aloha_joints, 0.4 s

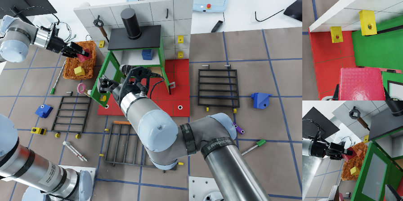R joints 111 -104 123 -174 -71 37, 424 30 438, 66 61 -43, 24 -71 -66, 63. L joints -71 -110 -83 -84 53 28, 662 294 272, 10 -58 -80, -13 -81 57, 51. Camera 160 -198 895, 37 18 -91, 7 -98 -16
[-1.244, -1.914, -1.448, -1.459, 0.931, 0.482, 0.58, 1.942, -1.817, 2.155, -3.029, -1.235, 0.648, 0.72]

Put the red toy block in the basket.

[-1.165, -2.043, -1.654, -0.669, 0.988, 0.637, 0.12, 1.942, -1.817, 2.155, -3.029, -1.235, 0.648, 0.73]
